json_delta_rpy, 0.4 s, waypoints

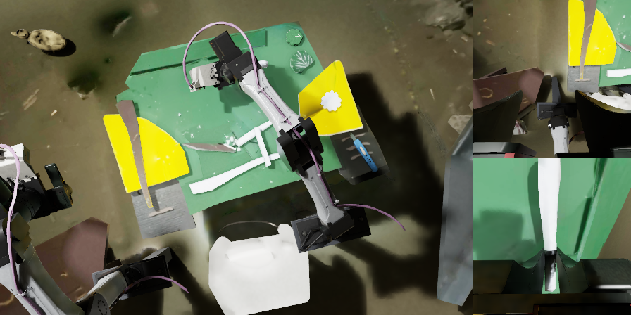R 535 -138 29, 27 22 -94, 96 2 28, 17. L 272 358 317, 48 0 -88, 1 -100 0, 86. Camera 163 -63 1210, 9 -2 -100, -25 -97 -1

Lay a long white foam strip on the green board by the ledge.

{"right": {"position": {"x": -2.3, "y": 0.5, "z": -12.4}, "rotation": {"roll": -0.1, "pitch": 1.5, "yaw": 0.0}, "grip": 0.16}, "left": {"grip": 1.00}}
